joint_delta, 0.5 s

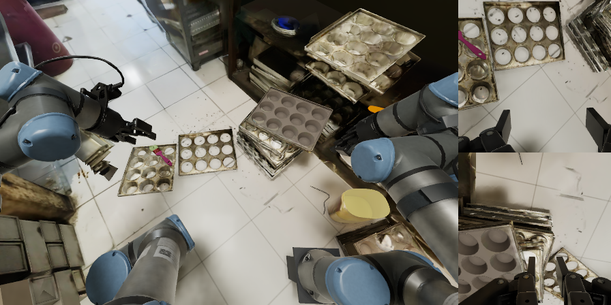R joints -83 -69 -127 -63 100 -224, 379 -336 463, 16 21 -97, -79 62 0, 23. L joints -54 -67 -123 -84 68 33, 381 292 484, 17 -34 -92, 2 -94 35, 77. Camera 76 1 1005, 45 2 -89, 3 -100 -1

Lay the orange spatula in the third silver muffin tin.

R254332734349537123502 L573579577286481595511
